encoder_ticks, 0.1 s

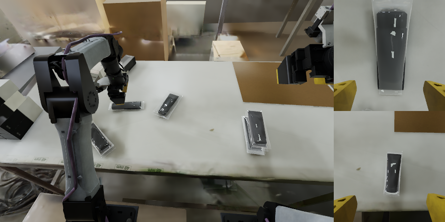R joints -13 77 98 -82 -7 -11, 277 -275 309, 49 1 -87, 0 -100 -1, 72. L joints 4 132 118 -77 1 -93, 444 256 73, -2 -1 -100, 99 12 -2, 72. Camera -22 3 551, 63 8 -77, 7 -100 -5
1896,2920,3159,1111,1968,1918,72,2090,3549,3387,1175,2054,990,72

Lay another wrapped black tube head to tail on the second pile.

1896,2920,3159,1111,1968,1918,72,2088,3559,3295,1283,2054,999,72
